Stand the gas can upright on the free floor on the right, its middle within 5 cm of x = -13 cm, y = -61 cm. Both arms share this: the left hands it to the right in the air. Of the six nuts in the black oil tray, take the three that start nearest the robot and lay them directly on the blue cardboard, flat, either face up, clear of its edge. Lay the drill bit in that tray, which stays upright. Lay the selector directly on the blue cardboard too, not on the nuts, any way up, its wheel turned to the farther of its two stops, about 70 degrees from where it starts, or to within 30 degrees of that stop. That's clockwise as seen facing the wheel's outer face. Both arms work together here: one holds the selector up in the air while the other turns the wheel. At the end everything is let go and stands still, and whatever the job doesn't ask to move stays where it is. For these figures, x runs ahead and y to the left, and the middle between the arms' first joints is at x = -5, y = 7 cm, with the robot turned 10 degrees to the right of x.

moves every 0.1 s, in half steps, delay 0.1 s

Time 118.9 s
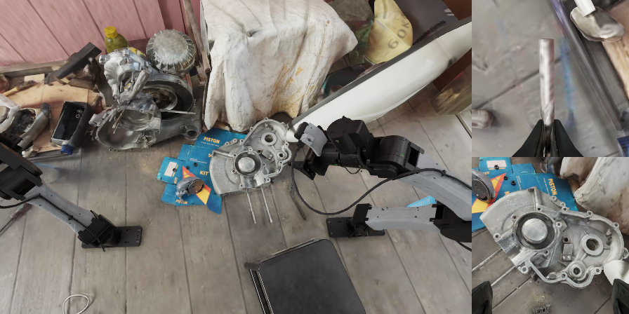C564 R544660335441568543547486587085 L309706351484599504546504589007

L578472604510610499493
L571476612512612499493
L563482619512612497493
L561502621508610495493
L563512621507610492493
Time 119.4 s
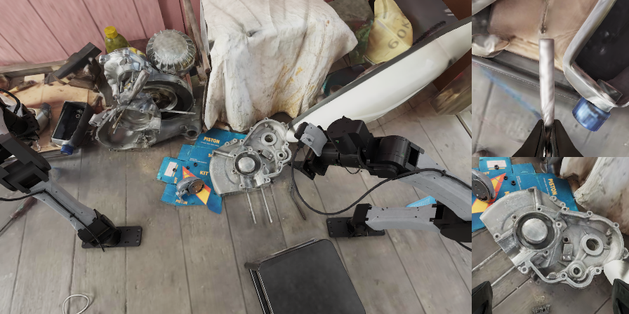C564 R544660335441568543547486587085 L320703371491599514591502540007

L561516613509602493493
L558514607511594493493
L547520588510572495493
L540526575510556495493
L532528555508536495493
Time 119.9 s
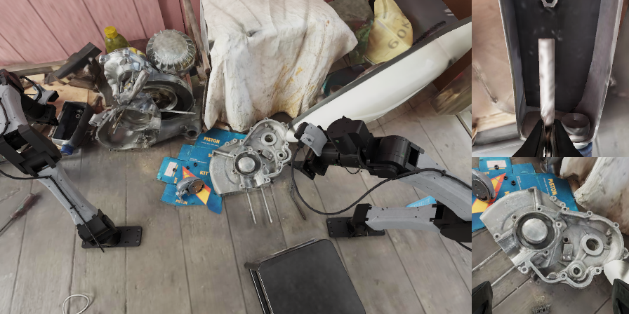C564 R544660335441568543547486587085 L327709388502599515599500489007

L527528544509522493493
L521518534509512493493
L520510532510506495493
L520502530510506495493
L522500524508504495493
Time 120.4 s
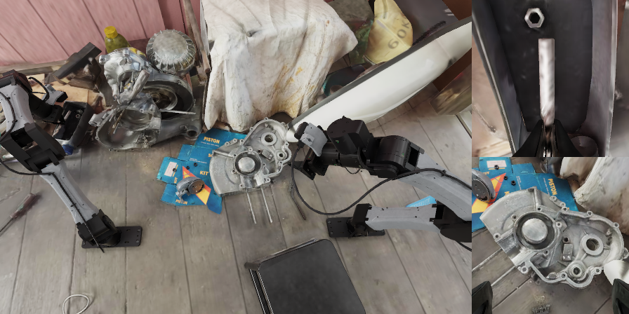C564 R544660335441568543547486587085 L327713392503599516598500482007

L525500518505504492493
L525500516505504492493
L523500518505504492493
L523500518507504492493
L523500518507504492493
L523500518507504492493
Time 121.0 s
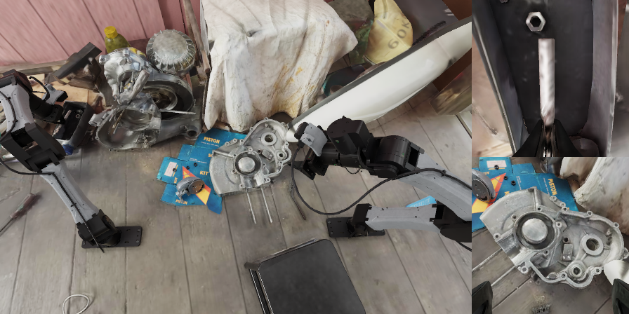C564 R544660335441568543547486587085 L328713392503599516598500482007

L523500518507504492493
L523500518507504492493
L523500518507504492493
L523500518507504492493
L521500514504504494493
L515502507
L508502503
L504502498
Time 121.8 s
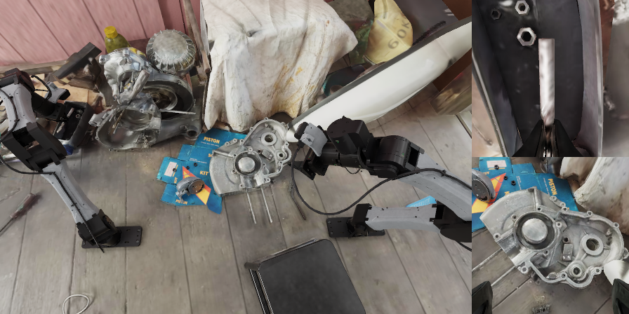C564 R544660335441568543547486587085 L330713394506598519598498480007

hold
hold
hold
hold
hold
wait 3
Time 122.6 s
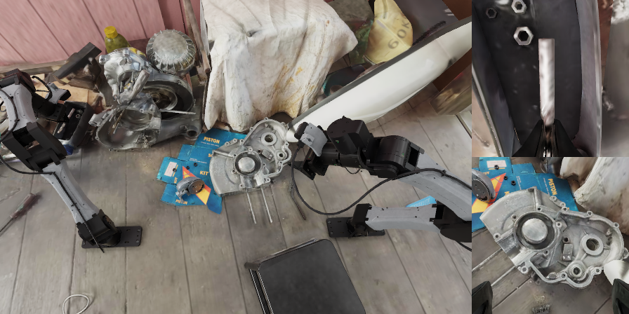C564 R544660335441568543547486587085 L330714394507598518598497480007

hold
L500500500
L502502500502498500493
L504518502
L506526502502498498493
L506528504
L506526506506498500493
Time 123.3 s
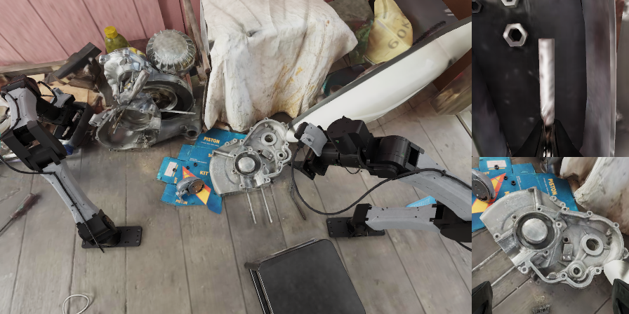C564 R544660335441568543547486587085 L331723394508598517598495479007

L506526506504498500493
L506524502
L502512506
L502510504
L502502504
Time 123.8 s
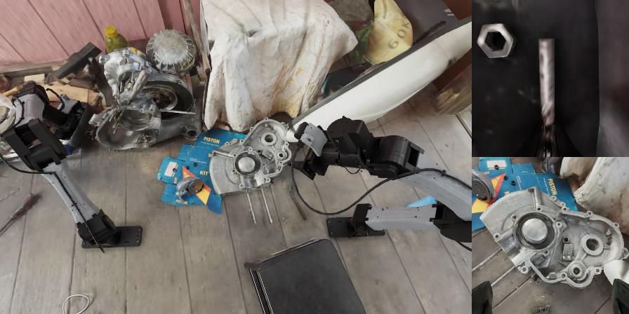C564 R544660335441568543547486587085 L332731395509598518598495479007

L500504500
L500502498
hold
L500502498498496500514
L500502498498496500513
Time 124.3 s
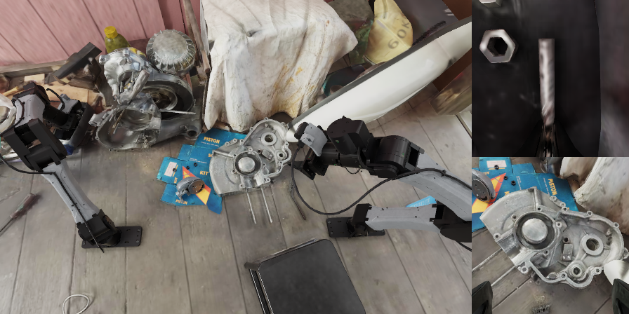C564 R544660335441568543547486587085 L332731396509598519598496479008

L500502498498496500510
L498502498
L498502498
L498502498
L492482499500496502500
L486462501504496504500
L482438497504498504500
L478414496506498506500
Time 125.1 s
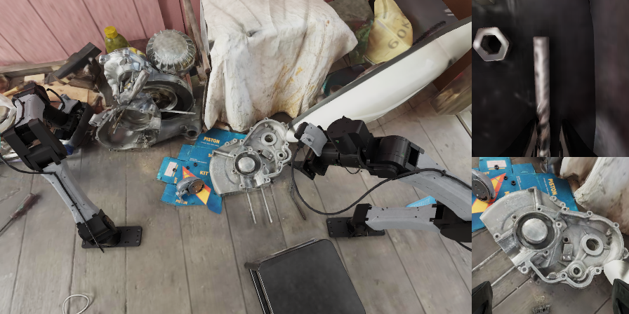C564 R544660335441568543547486587085 L333731395510598518598494479019

L476390494511496509500
L477380484511492509500
L481374462513486509500
L482372446517482509500
L490374423519476510500
